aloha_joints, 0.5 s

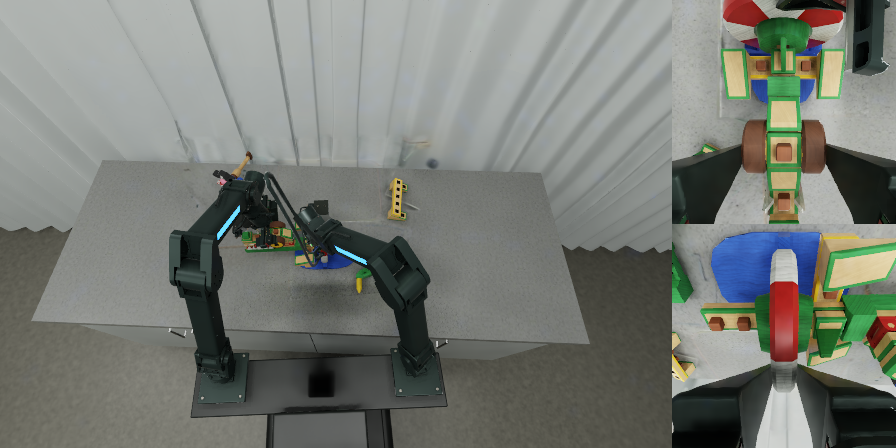R joints 39 111 74 -24 22 34, 385 -14 165, 51 0 -86, 0 100 0, 20. L joints -12 115 89 -58 15 -102, 387 132 182, 0 -26 -97, -100 -1 0, 71. Camera -93 -45 1137, 46 -1 -89, -3 -100 -1
[-0.204, 2.013, 1.558, -1.006, 0.253, -1.785, 0.83, 0.684, 1.941, 1.283, -0.427, 0.375, 0.592, 0.23]

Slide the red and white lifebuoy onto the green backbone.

[-0.205, 2.019, 1.563, -1.007, 0.259, -1.783, 0.66, 0.686, 1.942, 1.284, -0.427, 0.377, 0.594, 0.44]
